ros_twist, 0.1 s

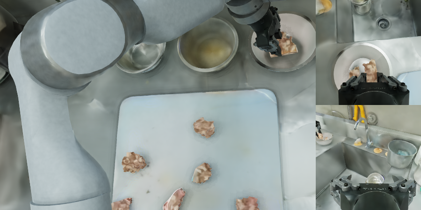R 309 -591 240, 72 38 -57, 48 -88 2, 102. L 567 20 66, -3 -27 -96, -100 9 0, 24. Camera 153 11 873, 31 33 -89, 10 -95 -31

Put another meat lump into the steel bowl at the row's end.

right_twist: {linear: {x: 0.000, y: 0.000, z: 0.000}, angular: {x: 0.00, y: 0.00, z: 0.00}}
right_gripper: {position: 0.102}
left_twist: {linear: {x: 0.008, y: -0.011, z: -0.082}, angular: {x: -0.02, y: -0.03, z: 0.03}}
left_gripper: {position: 0.000}
